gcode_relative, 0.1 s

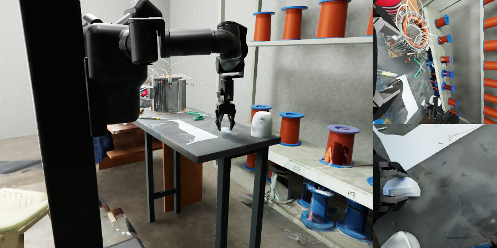R 448 -110 36, -1 -1 -100, 89 -45 0, 45. L 255 441 380, 78 -31 -55, -37 -93 0, 107. Camera -347 -1065 388, 50 83 -26, 86 -52 0

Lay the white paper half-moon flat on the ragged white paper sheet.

T1 G91 G1 X-12.9 Y8.9 Z2.0 A0.0 B0.2 C3.0 S33.8
